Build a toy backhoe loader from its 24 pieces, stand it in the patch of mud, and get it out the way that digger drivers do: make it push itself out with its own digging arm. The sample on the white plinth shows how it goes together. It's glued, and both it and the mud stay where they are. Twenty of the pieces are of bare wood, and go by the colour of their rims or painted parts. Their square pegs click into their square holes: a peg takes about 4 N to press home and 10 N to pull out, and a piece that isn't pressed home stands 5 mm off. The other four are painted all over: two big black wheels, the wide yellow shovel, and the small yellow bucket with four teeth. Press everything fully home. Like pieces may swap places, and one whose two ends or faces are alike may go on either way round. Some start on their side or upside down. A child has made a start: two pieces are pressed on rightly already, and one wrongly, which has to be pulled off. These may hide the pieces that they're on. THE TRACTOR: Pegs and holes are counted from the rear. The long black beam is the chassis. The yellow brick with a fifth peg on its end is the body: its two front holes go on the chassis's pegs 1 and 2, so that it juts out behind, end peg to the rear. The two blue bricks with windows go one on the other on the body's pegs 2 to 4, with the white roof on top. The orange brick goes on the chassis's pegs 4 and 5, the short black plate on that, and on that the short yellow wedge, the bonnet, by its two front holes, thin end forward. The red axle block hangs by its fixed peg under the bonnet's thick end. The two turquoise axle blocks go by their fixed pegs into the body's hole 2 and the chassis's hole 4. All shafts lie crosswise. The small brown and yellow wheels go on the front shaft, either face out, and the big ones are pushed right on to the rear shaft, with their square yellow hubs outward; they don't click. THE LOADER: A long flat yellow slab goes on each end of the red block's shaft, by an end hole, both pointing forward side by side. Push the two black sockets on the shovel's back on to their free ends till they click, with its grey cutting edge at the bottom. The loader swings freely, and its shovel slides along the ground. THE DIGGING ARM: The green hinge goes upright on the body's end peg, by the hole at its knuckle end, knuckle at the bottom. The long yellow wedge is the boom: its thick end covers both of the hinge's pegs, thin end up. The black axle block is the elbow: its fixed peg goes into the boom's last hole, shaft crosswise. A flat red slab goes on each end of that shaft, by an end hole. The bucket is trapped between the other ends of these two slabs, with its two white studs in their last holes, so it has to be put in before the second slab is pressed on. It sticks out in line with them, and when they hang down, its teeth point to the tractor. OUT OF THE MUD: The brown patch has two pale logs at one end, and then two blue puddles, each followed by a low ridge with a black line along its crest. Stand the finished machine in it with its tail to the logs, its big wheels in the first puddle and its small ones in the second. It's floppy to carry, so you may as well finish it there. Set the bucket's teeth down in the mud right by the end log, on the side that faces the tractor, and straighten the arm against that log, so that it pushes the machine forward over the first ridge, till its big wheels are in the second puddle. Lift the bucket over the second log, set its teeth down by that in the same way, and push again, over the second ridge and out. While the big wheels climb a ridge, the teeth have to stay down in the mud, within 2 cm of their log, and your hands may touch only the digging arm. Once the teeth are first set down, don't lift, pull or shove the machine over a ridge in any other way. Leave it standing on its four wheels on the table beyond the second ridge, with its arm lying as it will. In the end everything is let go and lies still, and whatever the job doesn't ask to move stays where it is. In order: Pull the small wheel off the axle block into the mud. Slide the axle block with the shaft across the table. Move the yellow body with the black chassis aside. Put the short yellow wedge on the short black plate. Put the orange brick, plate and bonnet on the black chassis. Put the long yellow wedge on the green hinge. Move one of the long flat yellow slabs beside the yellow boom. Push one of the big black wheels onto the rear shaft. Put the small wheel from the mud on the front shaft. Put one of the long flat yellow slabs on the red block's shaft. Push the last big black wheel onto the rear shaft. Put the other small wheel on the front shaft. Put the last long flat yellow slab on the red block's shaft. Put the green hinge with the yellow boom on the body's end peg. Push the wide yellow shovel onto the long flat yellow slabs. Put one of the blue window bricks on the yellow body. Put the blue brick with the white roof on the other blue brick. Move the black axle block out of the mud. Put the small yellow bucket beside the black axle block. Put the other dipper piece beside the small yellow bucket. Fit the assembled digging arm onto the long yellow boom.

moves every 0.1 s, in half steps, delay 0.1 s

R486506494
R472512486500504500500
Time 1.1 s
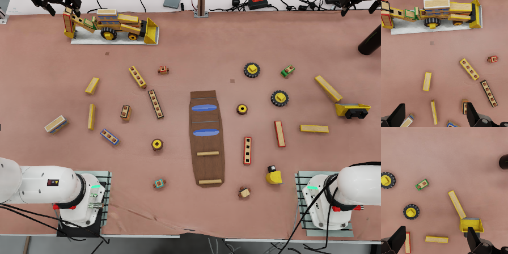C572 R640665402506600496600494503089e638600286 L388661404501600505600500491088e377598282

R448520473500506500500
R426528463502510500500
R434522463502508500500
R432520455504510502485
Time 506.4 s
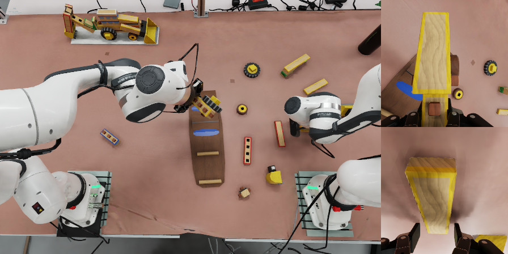C572 R654763329571571495507500600053e639606299 L501700341530591529563458565032e388596266

R500498502500500500460
R500498500500500500464
R500498500500500500469
R500498500500500500469
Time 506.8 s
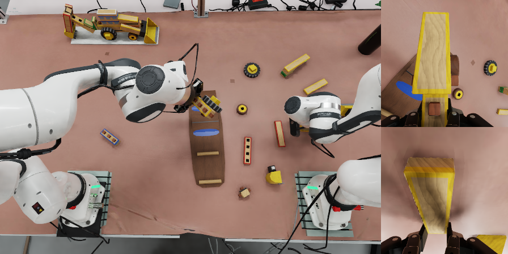C572 R654763329570571495507500600031e639606299 L501700341530591529563458565032e388596266

R500498500500500500469
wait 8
R498482500
R498464500
R476446504494506506490
R454432506490510512490
R458440506490508512490
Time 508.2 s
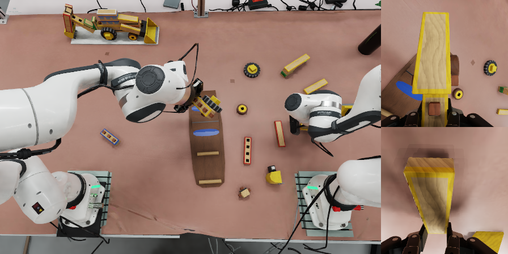C572 R653761330570571494508500600031e638604296 L501700341531591529563458565032e388596266

R446448513490510514490
R434460511486514518490
R418468513482518524490
R408470519480520526490
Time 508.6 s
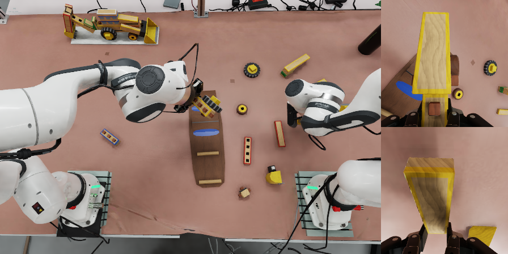C572 R644752332562577486515506599031e634600285 L501700341531591529563458565032e388596266

R408470519478522526490
R408468517476522524490
R404470515476520526490
R400472513474520526490
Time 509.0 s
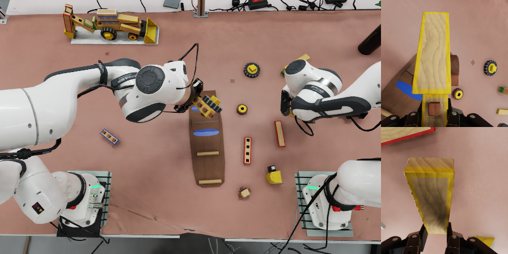C572 R631747336550583475524515596031e633600284 L501700341530591529563458565032e388596266

R396476511474520528490
R394480511472522528490
R390482511470522530490
R390482511470522532490
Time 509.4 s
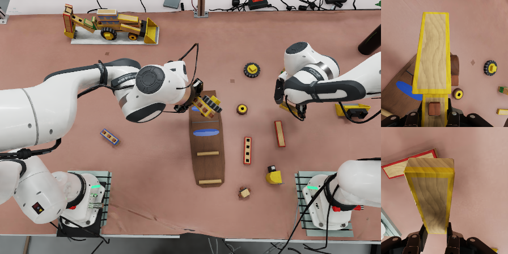C572 R620742340538586467530523593031e633600285 L501700341530591529563458565032e388596266

R388482511468522532490
R388480513468522532490
R388480513468522532490
R386478515470520534490 L500502504500502504490
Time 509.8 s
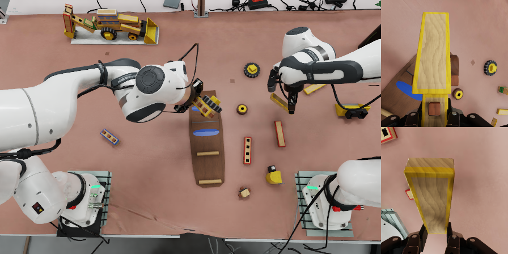C572 R606738343523587456536535587031e634602291 L501700341530591529563458565032e388596266

R386478515470520534490 L498506506502504506490
R386476513470520534490 L498508510502508506490
R386474513468520534490 L496514516504512510490
R386472515468520534490 L494520524506516512490
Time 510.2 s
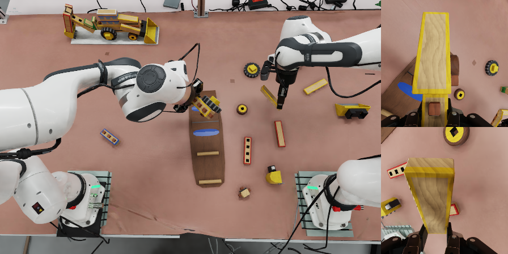C572 R592734347506585447539547579031e636606298 L501700341529591528565459565032e388596266

R386472515468520534490 L494526530506518514490
R386470517468522534490 L494532536508522518490
R386470517468522534490 L494536542510526520490
R388468517470522534490 L494538544512528522490
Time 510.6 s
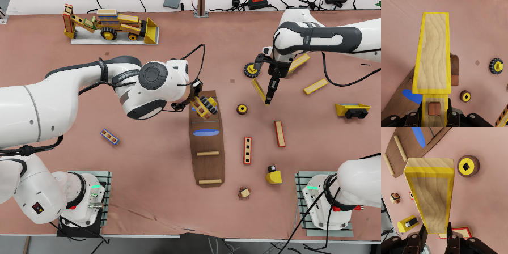C572 R576729351486578439538561570031e638610306 L498703343525593527573463557032e389596268

R388468517470522534490 L494538546512528522490
R388466517468522532490 L492538546512528522490
R388464517468522532490 L492538546514528522490
R388464517468522532490 L490538546514528522490
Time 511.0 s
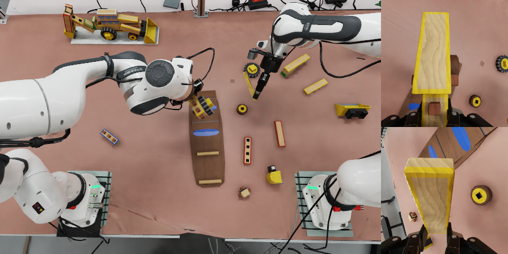C572 R562725354469570436535571561031e640615312 L496707347520594529584469545032e392597271

R388464519468522532490 L490538544514528522490
R388464519468522532490 L488538544514528520490
R388466521468522532490 L488536544516528520490
R386466525468522532490 L488536542516530520490
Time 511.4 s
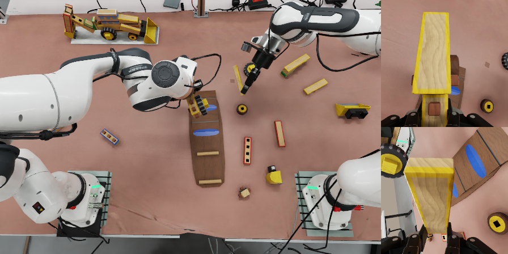C572 R549719357453558433530581550031e641620318 L494712352514594532592476531032e395598275

R386468527470524532490 L490536542518530518490
R384468529470524532490 L490536540518530518490
R386468527470524532490 L492538540518530516490
R388466527470522532490 L494538540518530514490
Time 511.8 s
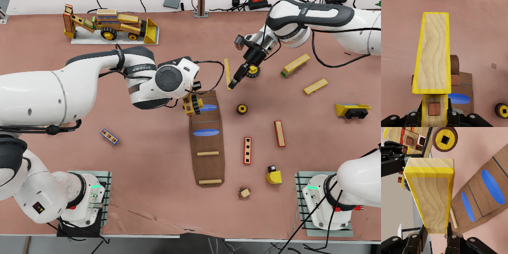C572 R534714361439545435523589539031e641626323 L491716357509592538597484517032e397599277

R388466529470522532490 L494538540518532512490
R394468529470522530490 L494538536516530512490
R402472527472520528490 L496536530514528510490
R430480521478514522490 L500528520510520506490
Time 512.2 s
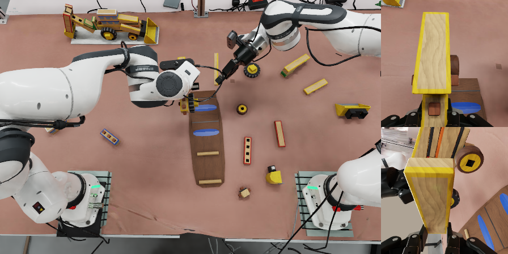C572 R521710364428531438514594530031e640632327 L488720362507589545600491503032e398601280

R438484519480512518490 L502524514510518504490
R444484517482510518490 L502522512508518504490
R446484517482510516490 L502522510508516502490
R448486513484508516490 L502522508506514502490
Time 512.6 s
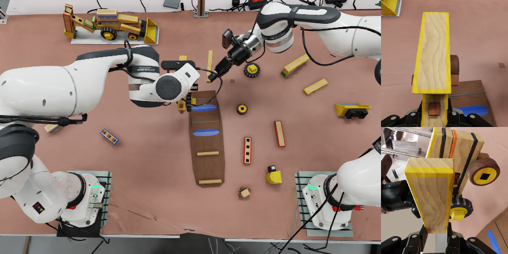C572 R514708367423523440510596525031e639636330 L487722365507587548600495495032e399601281

R458492512484506512490 L502520504504510500490
R462494510486506512490 L502520502504510500490
R464496510486504510490 L504518502504510500490
R464496510486504510490 L504520502504510500490
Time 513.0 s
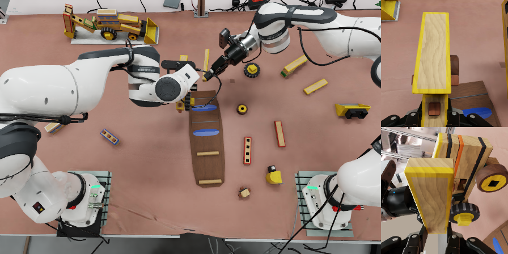C572 R510707367422520441508597523031e638638331 L487722366507587550600497492032e400602282

R464496510486504508490 L504520500504508498490
R464496508486504508490 L504520500504508498490
R464498508486504508490 L504520500502508498490
R470498508486504508490 L504520496502506498490
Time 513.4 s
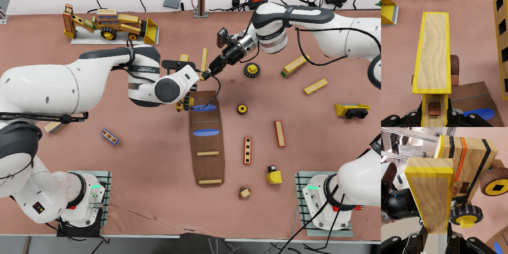C572 R508706368421520441507597523031e636639331 L486723367507586551599498489032e400602282

R474498508486504506490 L504518496
R478498508486504506490 L506516494
R480498506486504506490 L506516494
R482500506486504506490 L506516494
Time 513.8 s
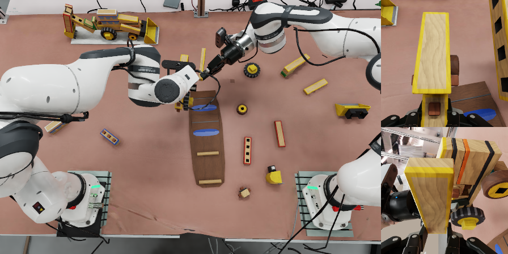C572 R506706368421519442506597523031e636640332 L486723368507586551599499488032e400602283

R482500504486504506490 L506516494
R484502504488502506490 L504514494
R488502502492502504490 L502512494
R492498502496500504490 L500506496
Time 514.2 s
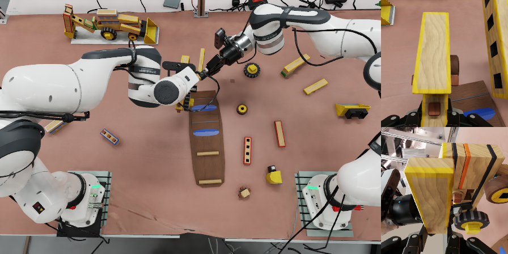C572 R505707369420515442505598519031e635642333 L487725367509585552599498486032e401602283

R498496502
R502494500
R504494498 L500496500
R504496494 L500496500
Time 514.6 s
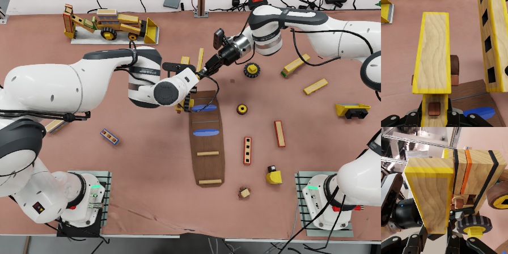C572 R503707370419513442504598517031e635644334 L487726367509585551599498486032e401602284

R506498494 L500496500
R506500494 L500496500
R506500494 L500496500
R506502496 L500496500
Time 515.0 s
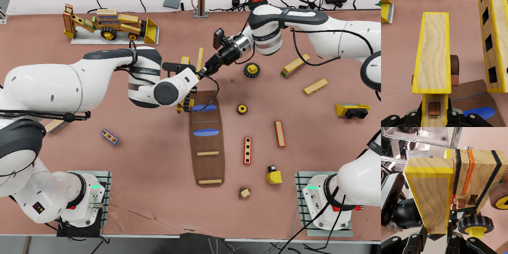C572 R503706369420512442503598517031e635644334 L487726367509585551599498486032e401602284

R506502496 L500496500
R506502498 L500496500
R506502496 L500496500
R506504496 L500496500
R504504496 L498496500
R502504496 L498496500
